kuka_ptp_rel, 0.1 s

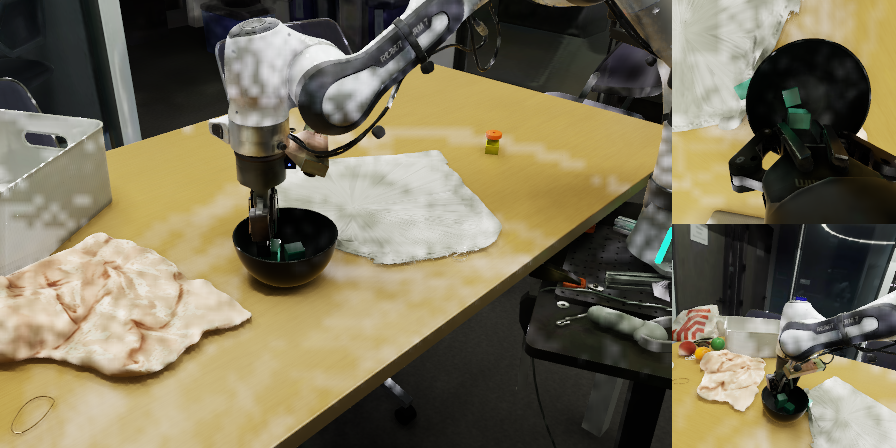R joints 27 45 12 -77 -13 122 16, 600 432 52, 1 0 -100, -43 90 0, 48. Camera 122 1175 606, 37 -78 -51, -90 -43 0

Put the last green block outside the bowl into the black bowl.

PTP_REL {A1 -0.41, A2 -0.25, A3 0.06, A4 1.54, A5 1.36, A6 -2.61, A7 1.75}
GRIP(48.6)
